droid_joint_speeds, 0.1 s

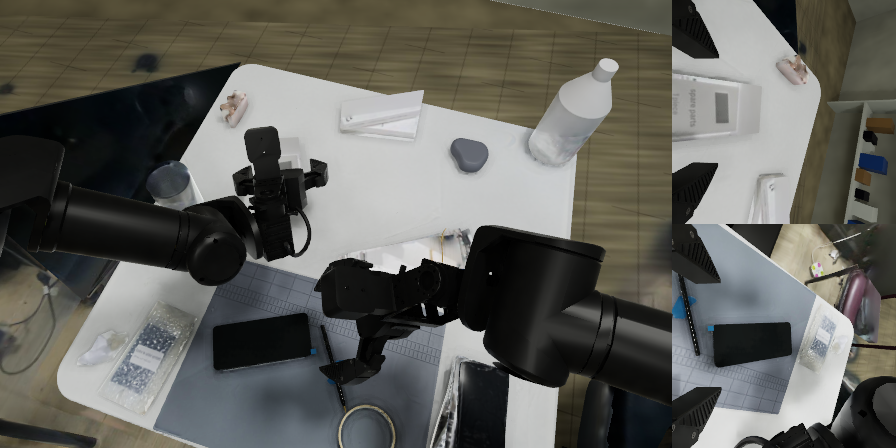R joints -90 -38 101 -118 -54 34 36, 316 84 114, -21 56 -80, 92 38 3, 108. L joints -93 44 -129 -105 121 -30 67, 603 254 72, 70 33 -63, 43 -90 0, 108. Camera 172 10 759, 44 14 -89, 30 -95 0

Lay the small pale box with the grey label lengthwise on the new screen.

[0.00, 0.00, 0.00, 0.00, 0.00, 0.00, 0.00, 0.00, 0.11, -0.07, 0.00, 0.20, 0.04, 0.00, -0.13, 0.00]
